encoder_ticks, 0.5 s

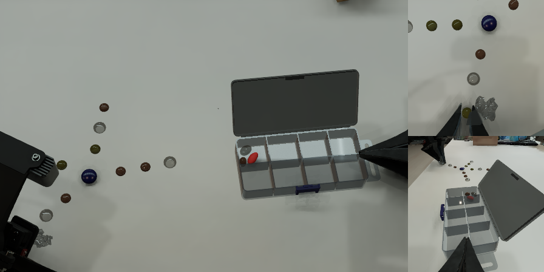R joints -8 126 67 -40 -77 -102, 354 -184 29, 9 97 -23, 100 -9 0, 0. L joints -24 81 33 -15 1 4, 269 181 14, 38 -21 -90, -47 -88 1, 10. Camera 5 0 695, 49 -1 -87, -1 -100 0
1956,3480,2806,1592,1173,890,0,1772,2968,2425,1876,2058,2092,10

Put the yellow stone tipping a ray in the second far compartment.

1956,3486,2806,1591,1212,891,0,1594,3130,2741,1734,1987,1963,5
